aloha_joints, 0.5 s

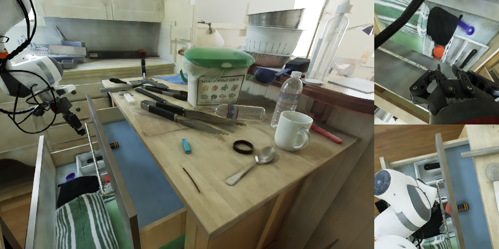R joints 4 24 24 -142 -77 146 96, 400 178 -129, 27 -31 -91, 2 95 -32, 42. Camera 197 -636 312, 66 59 -48, 68 -73 4
[0.067, 0.420, 0.421, -2.473, -1.336, 2.541, 1.669, 0.48]

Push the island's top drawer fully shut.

[0.041, 0.508, 0.381, -2.341, -1.318, 2.555, 1.552, 0.48]
